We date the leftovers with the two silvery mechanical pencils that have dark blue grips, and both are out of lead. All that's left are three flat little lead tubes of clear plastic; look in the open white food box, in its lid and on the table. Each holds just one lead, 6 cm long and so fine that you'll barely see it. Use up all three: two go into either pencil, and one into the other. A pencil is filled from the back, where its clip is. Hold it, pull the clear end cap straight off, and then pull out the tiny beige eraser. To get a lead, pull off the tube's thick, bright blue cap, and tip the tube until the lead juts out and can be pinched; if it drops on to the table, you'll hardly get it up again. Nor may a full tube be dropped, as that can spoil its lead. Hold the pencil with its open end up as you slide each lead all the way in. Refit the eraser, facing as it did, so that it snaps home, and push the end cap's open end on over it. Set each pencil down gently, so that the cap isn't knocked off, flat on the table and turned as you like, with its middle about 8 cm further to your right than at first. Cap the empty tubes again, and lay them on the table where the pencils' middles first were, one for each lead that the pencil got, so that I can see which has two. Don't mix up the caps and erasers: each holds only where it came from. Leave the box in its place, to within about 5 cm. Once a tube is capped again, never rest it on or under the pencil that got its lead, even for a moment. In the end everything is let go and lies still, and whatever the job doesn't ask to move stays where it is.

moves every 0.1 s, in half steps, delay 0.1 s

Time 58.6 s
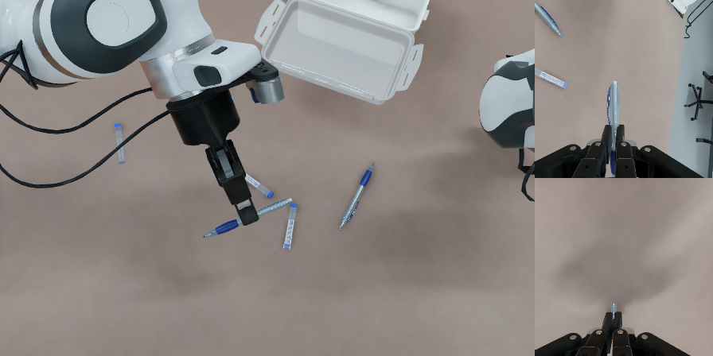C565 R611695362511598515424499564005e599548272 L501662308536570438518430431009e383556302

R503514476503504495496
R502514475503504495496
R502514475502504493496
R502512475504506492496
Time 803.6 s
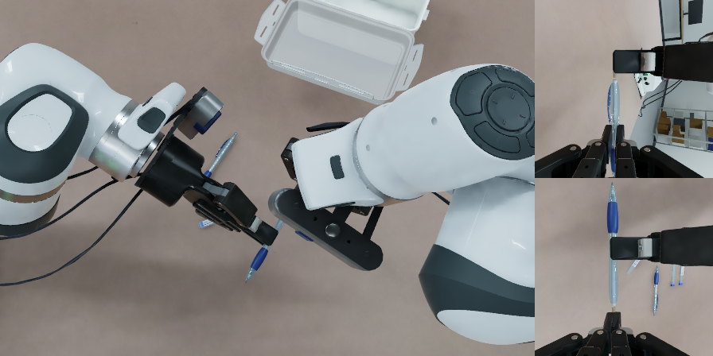C565 R517659318468591525418460542003e620535254 L508660301581540457532409475008e353585320

hold
hold
hold
R500498497
R499498496
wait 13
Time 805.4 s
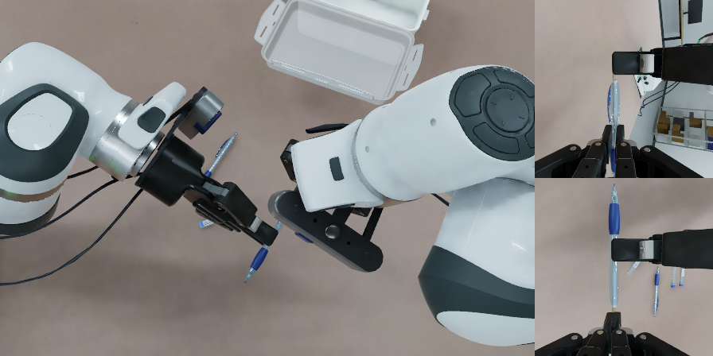C565 R517659317468591525418460541003e620535254 L508660301581540457532409475008e353585320

hold
hold
hold
hold
hold
hold
hold
hold
hold
hold
hold
hold
hold
hold
R501500502
hold
hold
hold
hold
hold
hold
hold
hold
hold
hold
hold
hold
hold
hold
hold
hold
hold
hold
hold
hold
hold
hold
hold
hold
hold
hold
hold
hold
hold
hold
hold
hold
hold
hold
hold
hold
hold
hold
hold
hold
hold
hold
hold
hold
hold
hold
hold
hold
hold
L498500501
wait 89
L502500499
hold
hold
hold
hold
hold
hold
hold
hold
hold
hold
hold
hold
hold
hold
hold
hold
hold
hold
L502500499
hold
hold
hold
hold
hold
hold
hold
hold
hold
hold
hold
hold
hold
hold
hold
hold
hold
hold
hold
hold
hold
hold
hold
L501500502
hold
hold
hold
hold
hold
hold
hold
hold
hold
hold
hold
hold
hold
hold
hold
hold
hold
hold
hold
hold
hold
hold
hold
hold
hold
hold
hold
hold
hold
hold
hold
hold
hold
hold
hold
hold
L500500500
hold
hold
hold
hold
hold
hold
hold
hold
hold
hold
hold
hold
hold
hold
hold
hold
hold
hold
hold
hold
hold
hold
hold
L501500502
hold
hold
hold
hold
hold
hold
hold
hold
hold
hold
hold
hold
hold
R501500502
hold
hold
hold
hold
hold
hold
hold
hold
hold
hold
hold
hold
hold
hold
hold
hold
hold
hold
hold
hold
hold
hold
hold
hold
hold
hold
hold
hold
hold
hold
hold
hold
hold
hold
hold
hold
hold
hold
hold
hold
hold
hold
hold
hold
hold
hold
hold
hold
hold
hold
R500500500
hold
R500500500
hold
hold
R502500499
R502502499
R502500499
R500500500
hold
hold
hold
hold
hold
hold
hold
hold
hold
hold
hold
hold
hold
hold
R499500498
R497500497
R495500494
R494500492
R494500492
R495500494
R496500495
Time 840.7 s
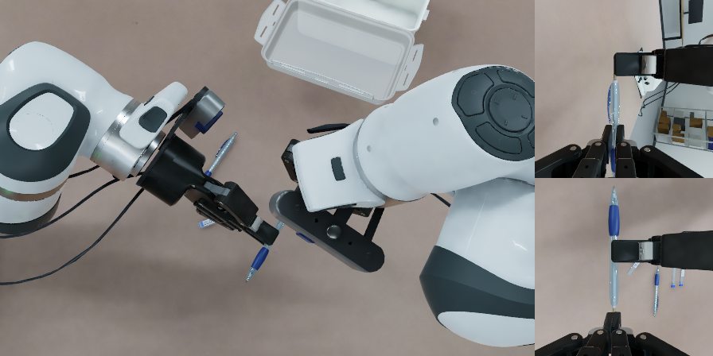C565 R517659317468591524418460541003e620535253 L508660301581541457532409475008e354585320

R496500495
R496500495
R497500497
hold
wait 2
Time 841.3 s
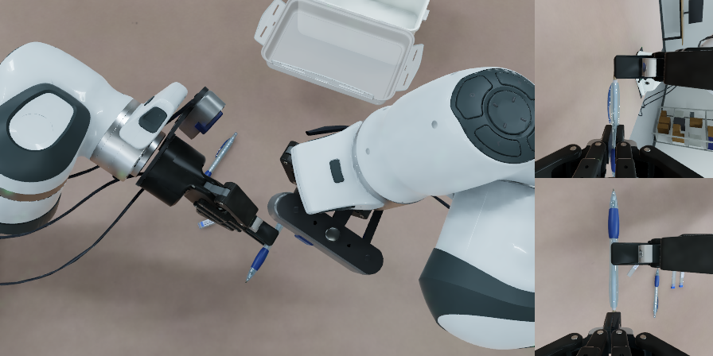C565 R517659316468591524418460542003e620535253 L508660301581541457532409475008e354585320

hold
R504498507
R506498513
R520496536
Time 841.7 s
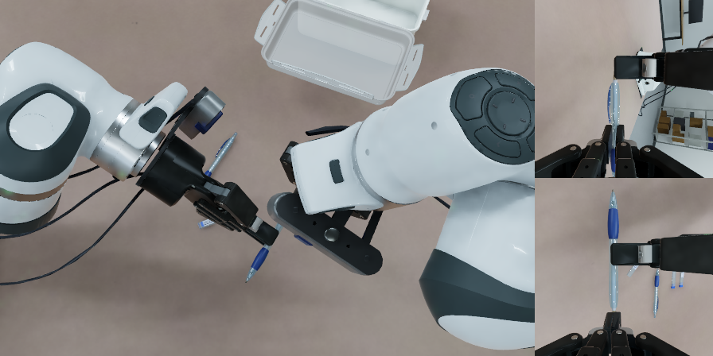C565 R517659316468591524418460542003e620535253 L508660301581541457532409475008e354585320

R533494558
R558496569503512497498
R578500568503524495498
R570502549503524495498
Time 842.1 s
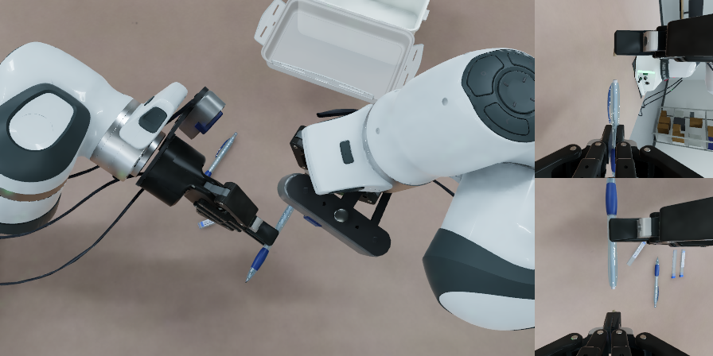C565 R521658323469591526420460544003e621535254 L508660301581541457532409475008e354585320

R581506534504532492498
R592508525504538492498
R577506517502532493498
R585504517504534492498
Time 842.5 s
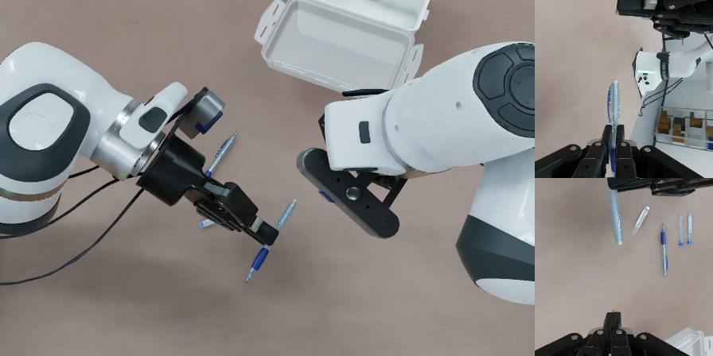C565 R531659329477591533427461556003e624535254 L508660301581541457532409475008e354585320

R589504519505538491498
R575504515505532493498
R579506517505534493498
R588506520504538492498
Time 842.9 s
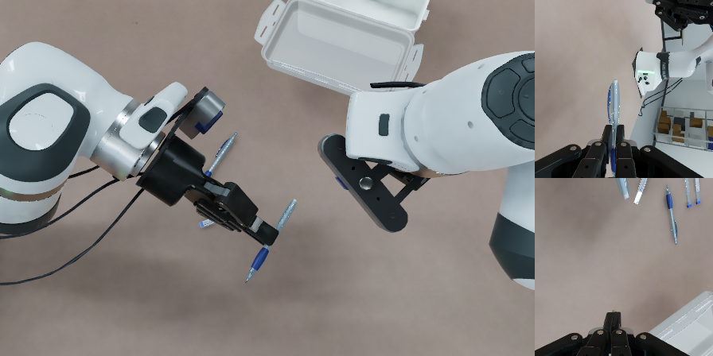C565 R541660333486591539437462567003e626534253 L508660301581541457532409475008e354585320

R575506515504532492498
R579508517502532493498
R585510517499532493498
R589512519498532494498
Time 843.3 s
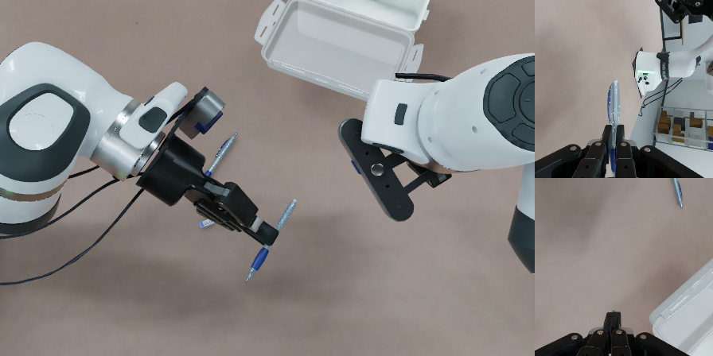C565 R551661336497591541448463577003e628534251 L508660301581541457532409475008e354585320

R596516524493528495498
R597520525492526496498
R603524526489526499498
R579520517490520501498
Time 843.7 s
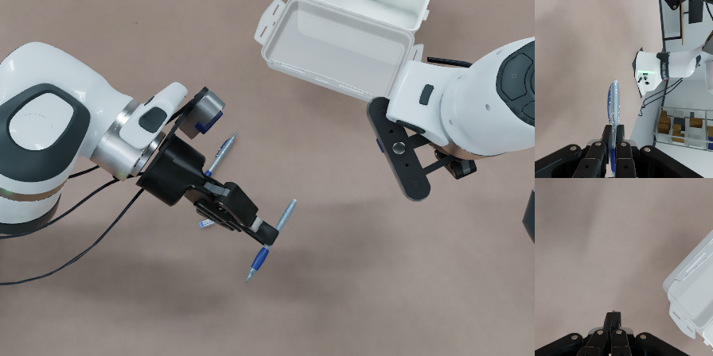C565 R564663341505592540459466585003e630534252 L508660301581541457532409475008e354585320

R577524514486518502498
R576528512480514504498
R585532517477514507498
R571528516481508505498
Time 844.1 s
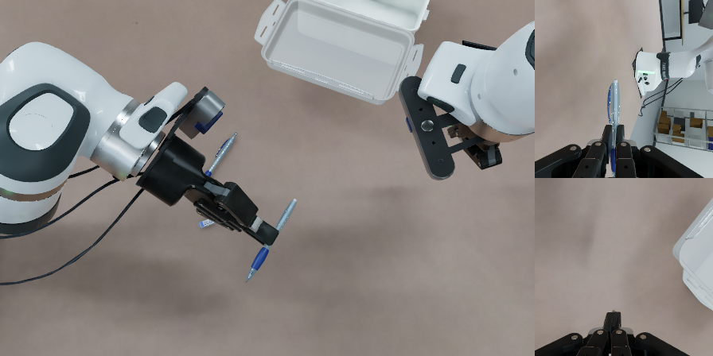C565 R575666344509594534469470590003e631534253 L508660301581541457532409475008e354585320

R572532518480506507498
R571538519478506508498
R576546522474504509498
R562542524478504508498
